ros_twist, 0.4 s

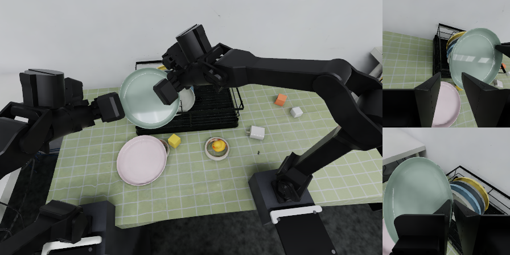R 343 -16 266, 63 48 -61, 64 -76 6, 3. L 255 173 273, 69 -35 -63, -16 -93 34, 33. Camera -125 2 711, 54 -9 -84, -17 -98 -1

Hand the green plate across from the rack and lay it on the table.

right_twist: {linear: {x: -0.005, y: 0.002, z: -0.010}, angular: {x: 0.08, y: 0.07, z: -0.05}}
right_gripper: {position: 0.000}
left_twist: {linear: {x: -0.001, y: 0.002, z: 0.000}, angular: {x: 0.00, y: 0.00, z: 0.01}}
left_gripper: {position: 0.033}
